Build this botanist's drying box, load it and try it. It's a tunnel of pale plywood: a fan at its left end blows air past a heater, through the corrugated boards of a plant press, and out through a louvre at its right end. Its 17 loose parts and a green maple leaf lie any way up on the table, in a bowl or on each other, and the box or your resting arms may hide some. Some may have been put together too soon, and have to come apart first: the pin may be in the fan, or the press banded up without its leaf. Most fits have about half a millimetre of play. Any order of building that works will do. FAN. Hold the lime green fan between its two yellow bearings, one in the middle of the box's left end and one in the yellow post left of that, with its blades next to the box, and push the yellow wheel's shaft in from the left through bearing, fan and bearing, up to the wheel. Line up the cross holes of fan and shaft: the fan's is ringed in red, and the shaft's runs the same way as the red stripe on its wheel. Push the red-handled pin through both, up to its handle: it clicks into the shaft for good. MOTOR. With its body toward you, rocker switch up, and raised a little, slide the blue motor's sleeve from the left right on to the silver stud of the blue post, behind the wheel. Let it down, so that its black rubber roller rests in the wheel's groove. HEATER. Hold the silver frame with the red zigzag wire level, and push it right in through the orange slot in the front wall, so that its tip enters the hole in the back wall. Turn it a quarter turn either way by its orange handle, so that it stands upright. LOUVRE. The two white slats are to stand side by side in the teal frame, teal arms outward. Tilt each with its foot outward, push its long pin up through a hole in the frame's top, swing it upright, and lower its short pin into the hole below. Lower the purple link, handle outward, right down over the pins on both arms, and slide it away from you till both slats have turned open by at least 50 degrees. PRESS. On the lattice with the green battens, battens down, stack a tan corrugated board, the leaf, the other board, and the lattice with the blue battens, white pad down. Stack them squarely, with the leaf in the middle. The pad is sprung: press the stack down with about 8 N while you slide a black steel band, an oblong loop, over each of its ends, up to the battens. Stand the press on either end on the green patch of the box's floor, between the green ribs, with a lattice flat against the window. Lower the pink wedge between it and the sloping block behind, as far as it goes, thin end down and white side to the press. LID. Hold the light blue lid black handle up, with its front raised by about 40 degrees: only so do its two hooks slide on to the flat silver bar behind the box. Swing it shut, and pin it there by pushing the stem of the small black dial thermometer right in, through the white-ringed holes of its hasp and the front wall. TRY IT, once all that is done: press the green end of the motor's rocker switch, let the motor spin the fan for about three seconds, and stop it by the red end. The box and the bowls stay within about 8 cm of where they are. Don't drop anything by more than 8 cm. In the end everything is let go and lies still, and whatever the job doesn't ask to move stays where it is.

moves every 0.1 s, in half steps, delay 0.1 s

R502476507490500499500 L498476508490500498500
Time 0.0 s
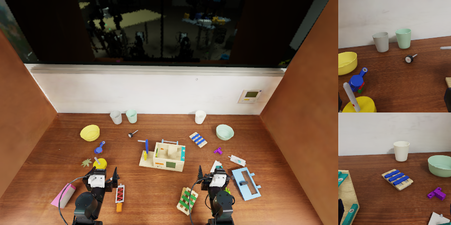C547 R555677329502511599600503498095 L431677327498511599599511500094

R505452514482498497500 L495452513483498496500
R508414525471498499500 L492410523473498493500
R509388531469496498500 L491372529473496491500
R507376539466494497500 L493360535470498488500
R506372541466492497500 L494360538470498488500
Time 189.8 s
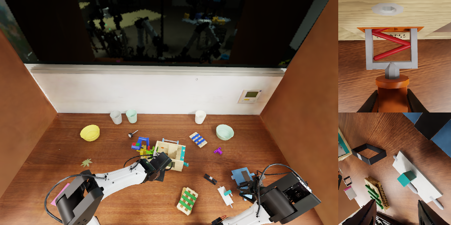C547 R594702309430566528543570443036 L490706333507592538598500481022

R518470511467544508500 L508502517
R518472509467544508500 L508502517
R518470509467544508500 L507502514
R516472508467542508500 L506502510
R516472508467542508500 L505502505
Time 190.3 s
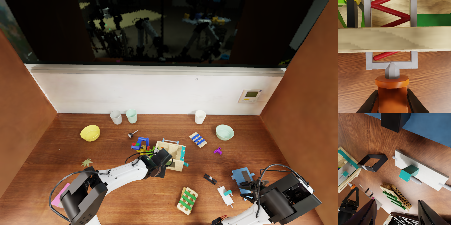C547 R595701309431566529522558421036 L491706337508592538598500481022

R517474506467542506500 L504502501
R519476507467542506500 L504502499
R519478507466542506500 L504502499
R519480505466542506500 L504502499
R521482505466542506500 L505502497
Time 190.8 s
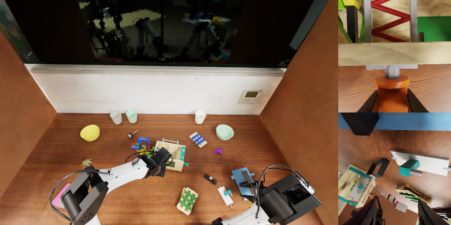C547 R595700309432567530497538408036 L491706338508592538598500481022

R524482504466542504500 L503502497
R523484506466540504500
R525486506467540502500
R524488504464540503500
R522488504464540503500
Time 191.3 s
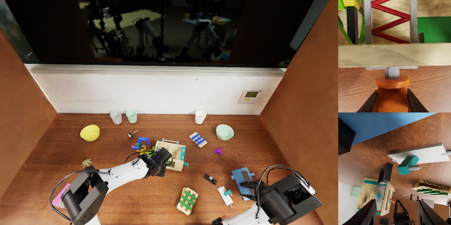C547 R596700309433568531469512406036 L491706338508592538598500481022

R520492503464540505500
R518494501464542505500
R516496500461542507500
R513498499461540508500
R511498499460540510500
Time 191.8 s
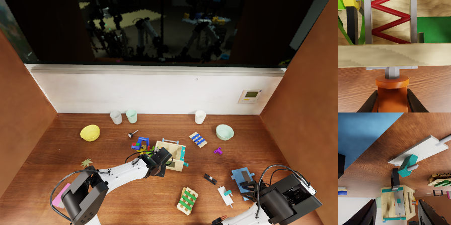C547 R597701310435569531449489415036 L491706338508592538598500481022

R509502498460540510500
R509504498460540512500
R507508498460540512500
R501512496459540514500
R497516495456540518500
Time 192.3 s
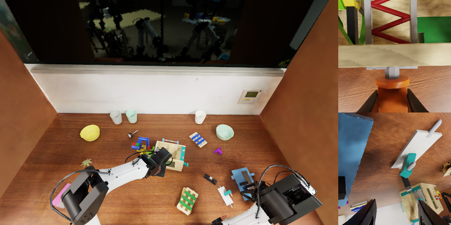C547 R599703310436571530432467435036 L491706338508592538598500481022

R485520494455538522500
R481522493458532520500
R483518494467524516500
R488514497473520510500
R494510500475518508500
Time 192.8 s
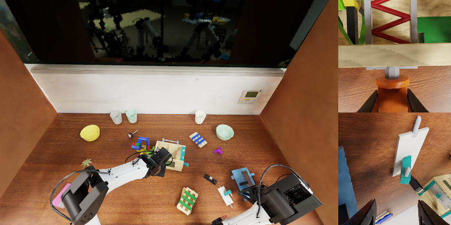C547 R597706309435570529425446462036 L491706338508592538598500481022

R488508499480512507500
R482508499485506509500
R478508498490502508500
R477508500492502508500
R479506501494500507500
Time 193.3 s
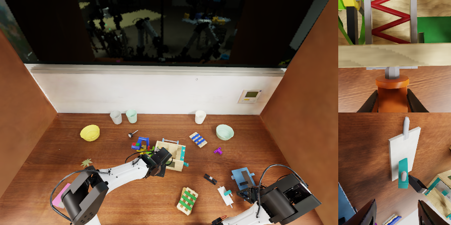C547 R595707308434569528425440471036 L491706338508592538598500481022

R485504502497500505500
R489502503
R493502504
R493502504
R494502507
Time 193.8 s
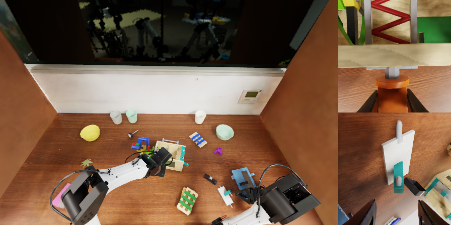C547 R594707308433569527426439472036 L491706338508592538598500481022

R495502505
R495500505
R495500503
hold
hold
hold
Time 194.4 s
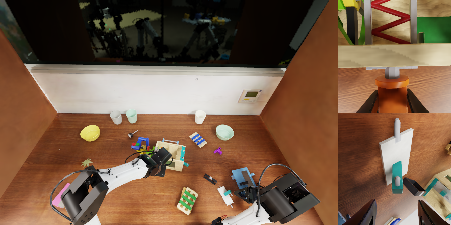C547 R593708308432568527427438472036 L491706338508592538598500481022

hold
R491508504 L501502504
R480516507 L502502509
R470522511 L502502509498500501490
R470522511501502502500 L503502511
R474518512 L502502509
R483508508 L501502504
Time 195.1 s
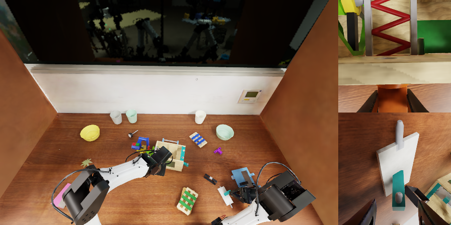C547 R588713310432568527427438472036 L491706339508592538598500481022

R487506509 L502502507
R490508508 L504502509
R490508508 L503502511
R492506506 L502502509
R497502503 L503502511
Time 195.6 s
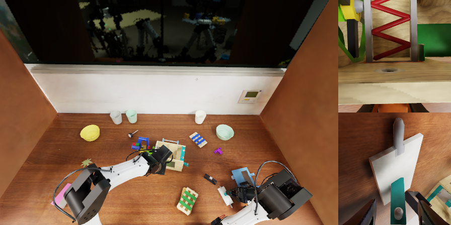C547 R585715312432568527427438472036 L492706340508592537598500481022

L505500514
L505500514
L503500511
L504498507
L504500507
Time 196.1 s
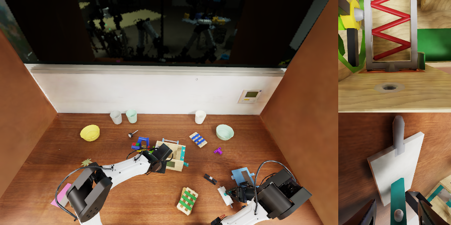C547 R585715312432568527427438472036 L492706342507593537598500481022

L504500507
L504498507
L504498507
L504500507
L504500507
L504498507
R500500500502500499469 L504500507
R500500500502500499469 L504500507
R500498500500500498488 L504498507
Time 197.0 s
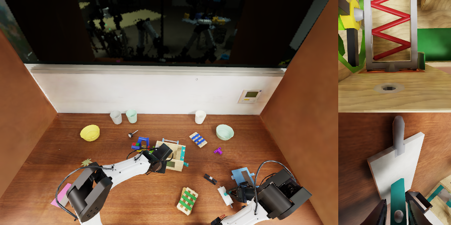C547 R585715312432568527427437472015 L492706342507593537598500481022

R502498500500500498495 L504500507
R502498500500500498495 L504500507
R502498500500500498495 L504500507
L504500507
L504498507
L504500507
L504500507
L504500507
L504500507
L504500507
L504500507
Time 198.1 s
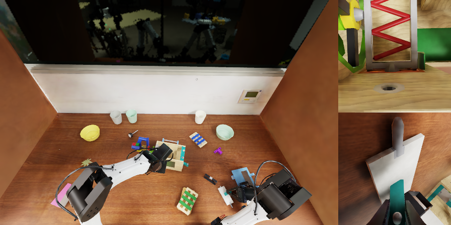C547 R585715312432568528427438472012 L492706342507593537598500481022

L504498507
L498498500501500490490
L493496494499500481490
L492498490493500469490
L494500490491500463490
L497500489490500460490
L497500489490500458490
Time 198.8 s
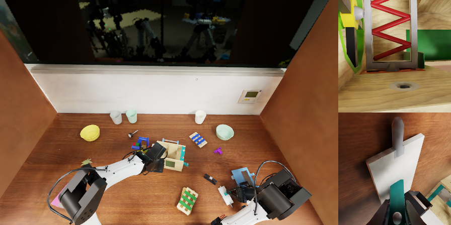C547 R585715312432568528427438472012 L492706342524591534596482480022

L497498489488498458490
L497498487488498458490
L497498487488498458490
L497498487488498458490
L498508483483498461490
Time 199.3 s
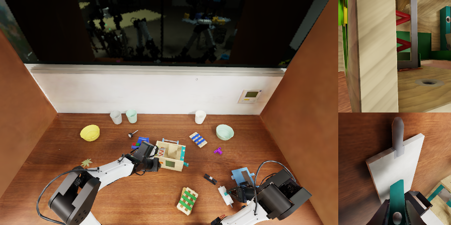C547 R585715312432568528427438472012 L493706342551581529586452482022

L497518481480498464490
L496520483484498475490
L497522481483498479490
L494524482484498481490
L500510494489498487490
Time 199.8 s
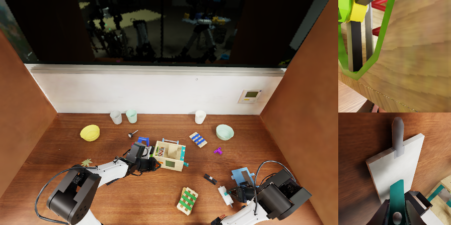C547 R585715312432568528427438472012 L493705342569568525572433485022

L503498503495498495490
L503498505
L503500505
L503500505
L503498505
L503500505
L503498505
L503498505
L503500505
L501500504498498501527
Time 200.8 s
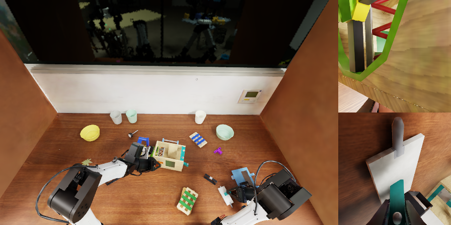C547 R585715312432568528427438472012 L493705341572565524569429486022

L501500504498498501527
L501496504500496502516
L501492504
L499494504
L497494505
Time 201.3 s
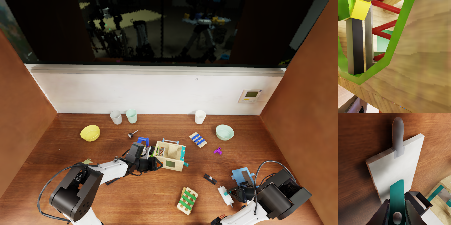C547 R585715312432568528427438472012 L494706341572566523569429487047

L497494505
L497494503
L499494504
L500492502
L500492502
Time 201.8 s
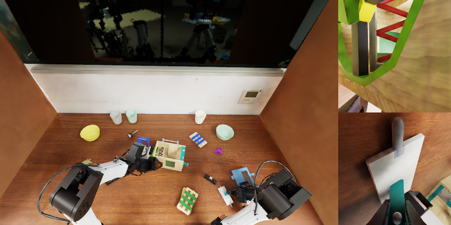C547 R585715312432568528427438472012 L493706342571567524570430488047

L502492500
L502496500
hold
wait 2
R511480507503500497490 L500496492505498505500
R520458511506500493490 L500492485511496513500
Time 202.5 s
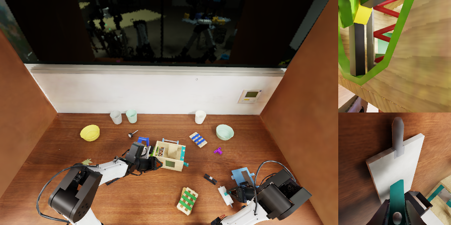C547 R585715312432568528427438472012 L494705342571566525570430487047

R521432514511496490490 L498494485517494523500
R519418515513492489490 L489510485517488531500
R514436512513492491490 L487520486513490528500
R512438511519486488490 L486518488515490529500
R508430510523480489490 L486516490519490532500
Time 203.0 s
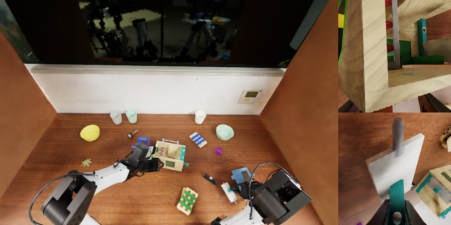C547 R586701312433569528426441468012 L495702342559572537581444482048

R507438512524482488490 L485516492515492529500
R510444517529476483490 L493500502521490530500
R506446518533470484490 L500486515529490532500
R503450521538464481490 L498502516531490541500
R504458524543460478490 L494516515530490545500
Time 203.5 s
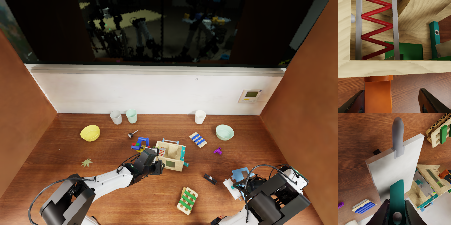C547 R586690313434569528428450453012 L495702341543576549590461480048

R502466525543460478490 L494514515531492547500
R499470527545458478490 L494512517531492547500
R500476531545458478490 L494510517534494546500
R500478533545458477490 L494506515536494546500
R502482533545458477490 L492508515535496548500
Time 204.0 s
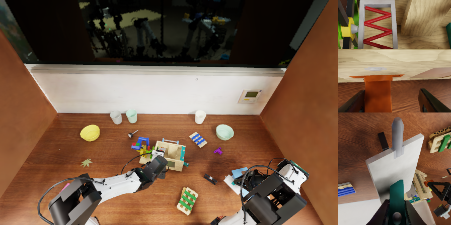C547 R585685316436571527439474425012 L495703341519573566597494478048

R501484535545458477490 L488508514535498548500
R503486538545458477490 L485510511535500550500
R501486537545458477490 L480514505532500554500
R498486539545458477490 L475522500529502557500
R498488539545458477490 L472524497529502557500
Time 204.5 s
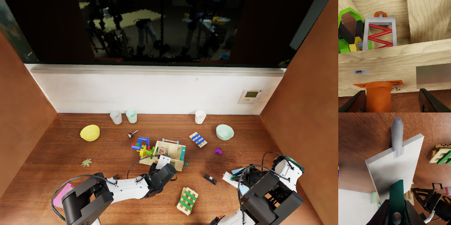C547 R584684320437573527456496410012 L496702343505560580595521479048

R494490538543458478490 L466530495526504560500
R493494537542458480490 L454540488522502568500
R487498534540458481490 L456536493519500571500
R482502530539458483490 L465522499518498567500
R478504528539458485490 L463522501512496559500
